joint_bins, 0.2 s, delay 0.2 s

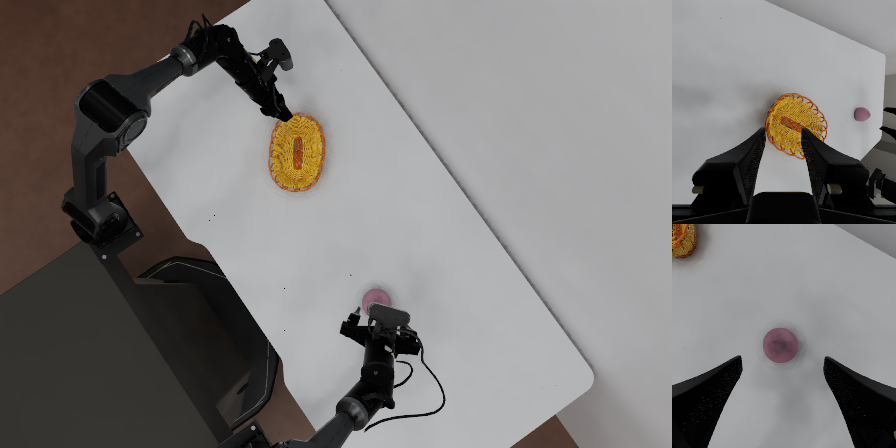R joints 5 100 -50 47 25 -76, 364 -202 94, 32 35 -88, 65 -76 -7, 93. L joints 17 121 -84 -45 60 42, 439 290 103, 24 -53 -81, -10 -85 52, 45. Camera 328 -88 1299, 6 9 -99, 83 -55 0

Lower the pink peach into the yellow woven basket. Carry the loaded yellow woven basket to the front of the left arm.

127 128 130 131 128 122 230 132 130 128 128 131 129 103
